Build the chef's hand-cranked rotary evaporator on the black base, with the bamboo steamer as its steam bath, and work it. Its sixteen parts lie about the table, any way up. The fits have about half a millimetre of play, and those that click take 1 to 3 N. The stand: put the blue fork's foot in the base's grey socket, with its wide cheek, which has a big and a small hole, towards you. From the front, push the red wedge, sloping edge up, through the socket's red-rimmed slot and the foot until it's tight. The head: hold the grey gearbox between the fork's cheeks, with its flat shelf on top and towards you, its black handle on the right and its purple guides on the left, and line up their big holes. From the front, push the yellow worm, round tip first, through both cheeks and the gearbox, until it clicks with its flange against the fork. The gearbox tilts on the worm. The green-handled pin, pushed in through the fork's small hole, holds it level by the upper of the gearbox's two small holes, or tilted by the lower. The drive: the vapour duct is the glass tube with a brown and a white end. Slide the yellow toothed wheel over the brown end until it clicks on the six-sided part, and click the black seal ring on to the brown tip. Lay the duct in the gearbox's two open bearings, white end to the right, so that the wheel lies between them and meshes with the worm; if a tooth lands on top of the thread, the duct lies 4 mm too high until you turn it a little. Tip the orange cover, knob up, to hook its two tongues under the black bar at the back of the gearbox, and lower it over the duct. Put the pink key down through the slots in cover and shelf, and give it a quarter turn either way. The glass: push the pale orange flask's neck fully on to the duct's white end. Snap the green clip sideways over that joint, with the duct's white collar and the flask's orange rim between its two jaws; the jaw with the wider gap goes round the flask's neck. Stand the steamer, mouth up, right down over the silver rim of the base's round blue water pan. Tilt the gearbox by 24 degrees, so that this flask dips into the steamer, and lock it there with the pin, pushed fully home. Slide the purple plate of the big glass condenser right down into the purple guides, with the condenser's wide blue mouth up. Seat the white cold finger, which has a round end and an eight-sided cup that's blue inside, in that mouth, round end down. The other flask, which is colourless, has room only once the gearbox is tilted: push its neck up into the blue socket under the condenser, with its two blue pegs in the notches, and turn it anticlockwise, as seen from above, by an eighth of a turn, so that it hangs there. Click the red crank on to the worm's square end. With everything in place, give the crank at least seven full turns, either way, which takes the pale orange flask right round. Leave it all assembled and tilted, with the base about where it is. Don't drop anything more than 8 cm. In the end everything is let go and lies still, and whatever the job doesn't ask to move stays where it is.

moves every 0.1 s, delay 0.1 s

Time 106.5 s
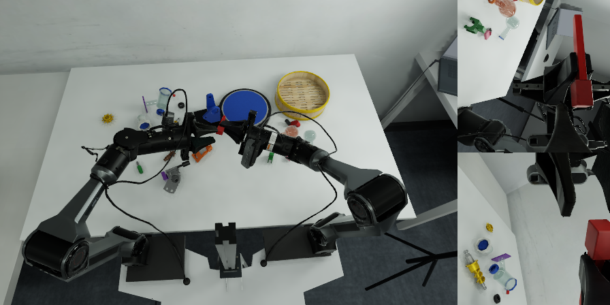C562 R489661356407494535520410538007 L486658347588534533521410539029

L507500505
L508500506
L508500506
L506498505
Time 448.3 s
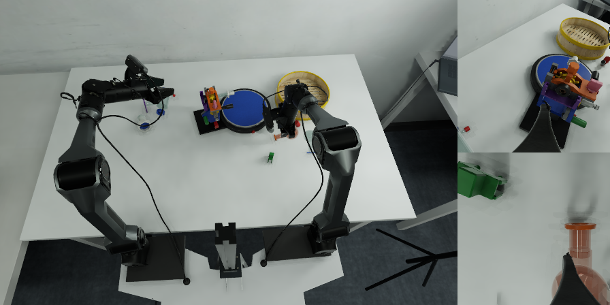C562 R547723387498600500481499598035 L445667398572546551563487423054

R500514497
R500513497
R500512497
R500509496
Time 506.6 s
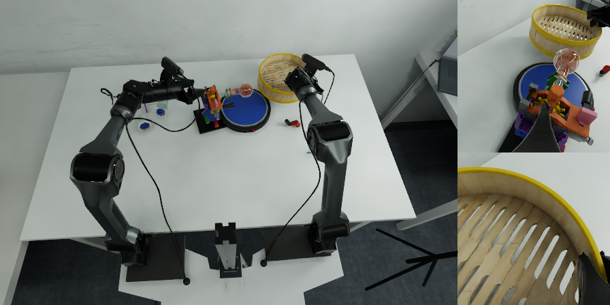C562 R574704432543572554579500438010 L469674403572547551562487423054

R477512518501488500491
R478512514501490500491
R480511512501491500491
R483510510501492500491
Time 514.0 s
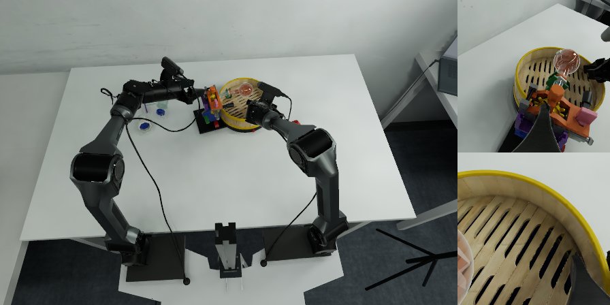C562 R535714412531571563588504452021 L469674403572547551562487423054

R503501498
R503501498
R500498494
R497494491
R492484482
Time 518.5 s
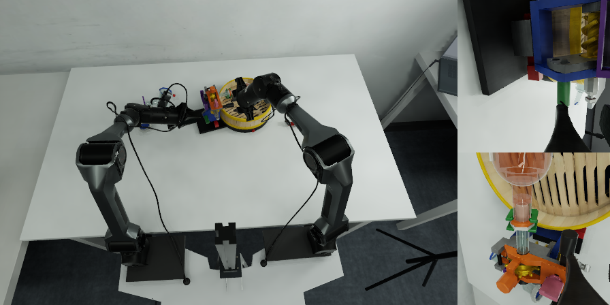C562 R500691396462585535527547416029 L465704393581550529551414506029

R499493507503502503500 L499506496492498496500
R499493507503502502500 L499505496494499497500
R500494507502502502500 L499503497497500498500
R500495506502502502500 L499502497
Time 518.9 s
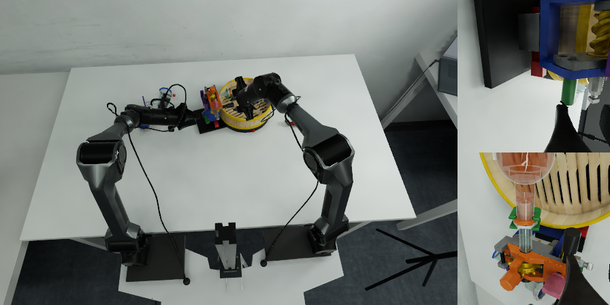C562 R500690397461584537525548416029 L465705392582550528548413513029

R500497504 L499501497
R499499502 L500501498
L500501498
hold
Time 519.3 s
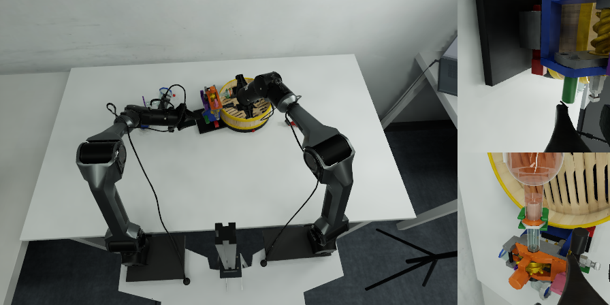C562 R500689398460583538523550416029 L465705391583550527548413513029

hold
hold
hold
R497509504500499501500 L509505502
R495516508499499503500 L516508504
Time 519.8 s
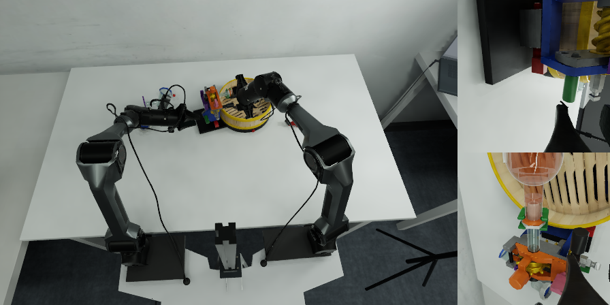C562 R500689398460583539523550416029 L465706391583549527547413514029

R494521510499499503500 L519511506
R496521507 L515507505
R496520504 L513504506
R495518503 L512503507503500502500
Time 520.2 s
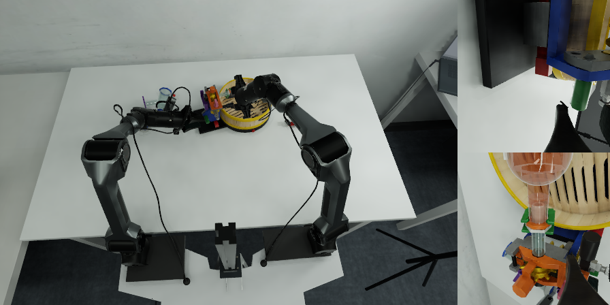C562 R498692401457581539521551416029 L469709392583549526546413516029

R495518503 L512503507503500502500
R494517502 L511503507
R494516502 L510502506
R495512501 L508501506
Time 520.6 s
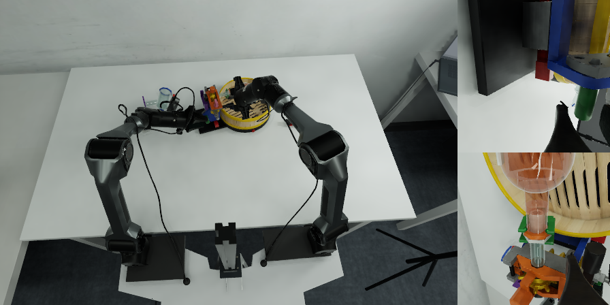C562 R497696402457582538521550416029 L472711393583550526547413516029

R495512502 L509501506
R495512502 L509501506
R495511502 L508501505
R496508501 L506500504
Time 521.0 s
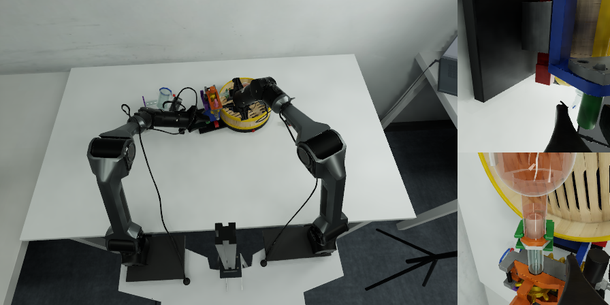C562 R496698403457582538521550416029 L474712394583550526547413516029

R497506500 L504499504
R497505500 L503498504
R497505500 L503498504
R498505500 L503498503
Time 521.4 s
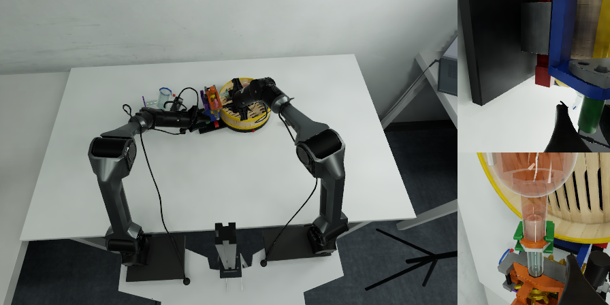C562 R496698403457582538521550416029 L475712394583550526547413515029

R498505499 L502499502
R499503499
R499502500
hold
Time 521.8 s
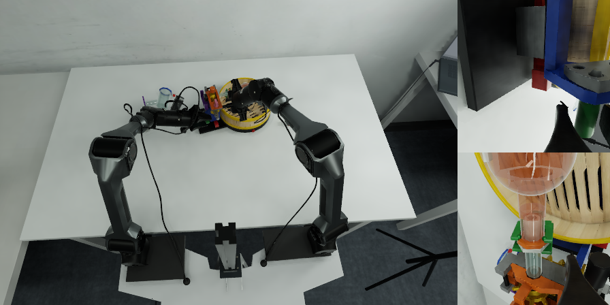C562 R495699403457582538521550416029 L475712395582550527548413514029

hold
hold
hold
hold
R501499500501499500477 L500500500500500500471
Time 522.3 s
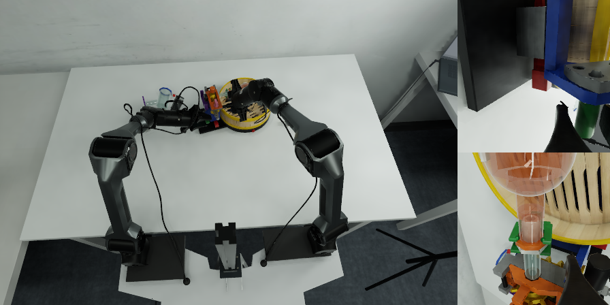C562 R495700403458582537522549416029 L475712395582550527548413514029

R500499500500499500477 L500500500500500500471
R501500500500500500489 L500500500500500500485
R500499500500500500490 L500500500500500500488
R500500500500500500490 L500500500500500500488
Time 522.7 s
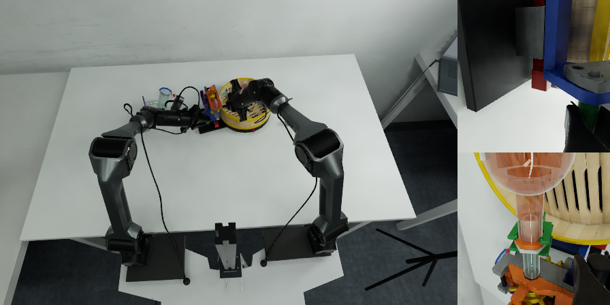C562 R495700403458582537523550416017 L475712395582550527548413514013

L500500499500500500488
R499497500500501498490 L500500500
R498495499501501495490
R498496499501501496490 L499499499496501499490
R499497499501501497490 L499499498492502498490
R499498500 L502499497494500498490
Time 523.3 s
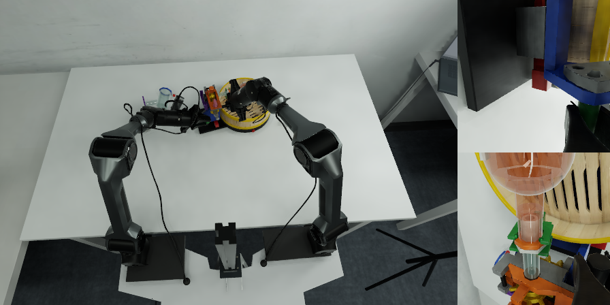C562 R495699403461584538524549416017 L475712395583550525548413515013

R500498500 L504500495498497499490
R500498500 L504501495503499500490
R500498500 L504502495506501501490
R500498500 L502501495504505501490
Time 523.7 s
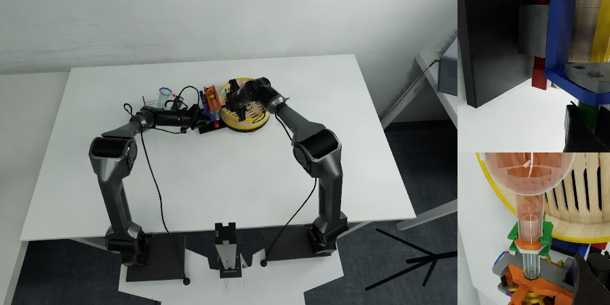C562 R495699403461584538524549416017 L475712395582550527547413515013

L500501494502507501490
L501499493497507499490
L501498493494506498490
L503498492492501498490
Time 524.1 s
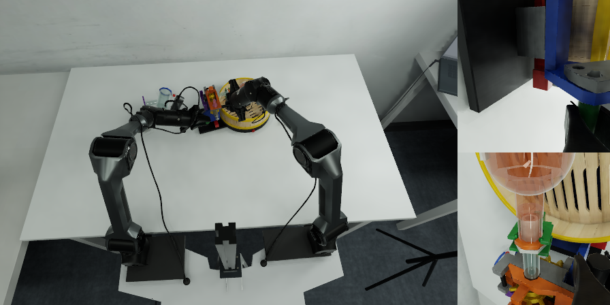C562 R495699403461584538524549416017 L475712395583550524548413513013

L505498492493498498490
L505499492498495499490
L505500491501494500490
L503500490502499500490
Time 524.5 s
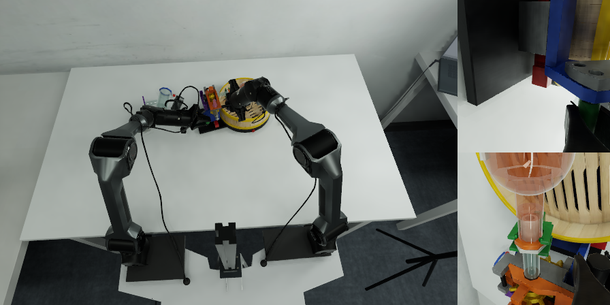C562 R495699403462584538524549416017 L475712394582550527547414518013

L500500490502503500490
L500499492500504500490
L500499492499503499490
L500499492499503499490
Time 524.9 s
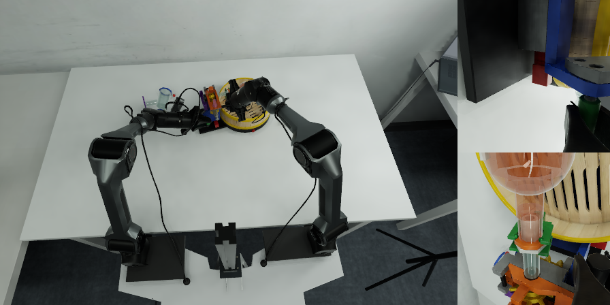C562 R495699403462584538524549416017 L476712393582550528548413516013

L500499493
L500499493
L500499493
L500499494
L500499496
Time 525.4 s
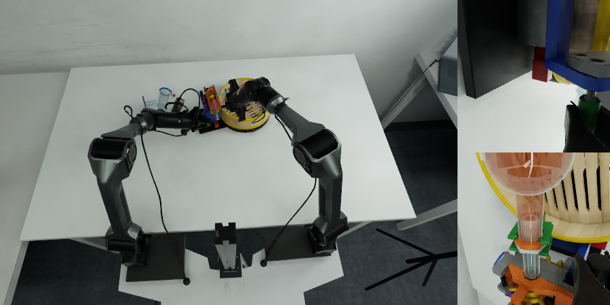C562 R495699403462584538524549416017 L476712392583550526547413515013

hold
hold
hold
hold
